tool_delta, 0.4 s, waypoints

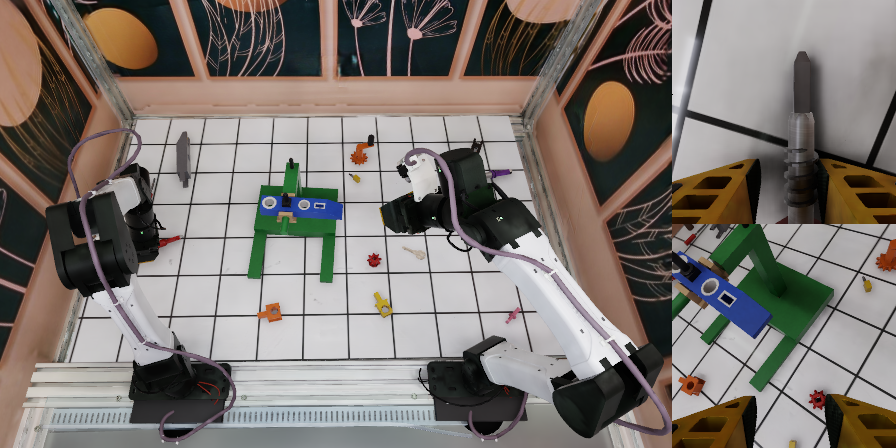R 114 698 434, -56 67 49, 79 24 57, 37. L -453 951 466, -27 96 -9, -33 -1 94, 29. Camera 967, 1 87 49, 100 -1 0

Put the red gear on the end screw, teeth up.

R500500500500500500501 L507502451499499510501
